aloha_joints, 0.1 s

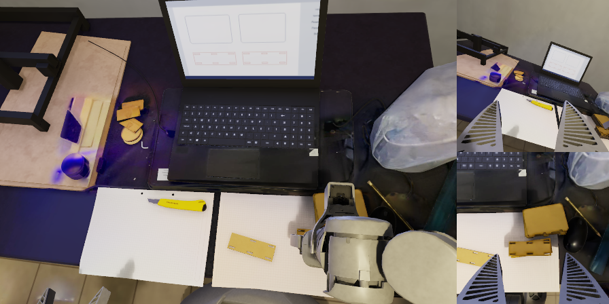R joints 20 -50 -108 -105 149 -30 -61, 519 -160 80, 22 1 -98, 5 -100 0, 119. L joints 141 -18 -10 -167 -17 31 -11, 353 260 202, 93 0 -38, 13 -94 32, 119. Camera 377 -95 812, 39 20 -90, 15 -98 -15
[2.465, -0.316, -0.170, -2.913, -0.300, 0.545, -0.195, 0.99, 0.356, -0.879, -1.882, -1.831, 2.605, -0.528, -1.068, 0.99]

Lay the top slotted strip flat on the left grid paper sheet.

[2.465, -0.316, -0.170, -2.913, -0.300, 0.545, -0.195, 0.99, 0.373, -0.835, -1.891, -1.775, 2.638, -0.541, -1.071, 0.99]
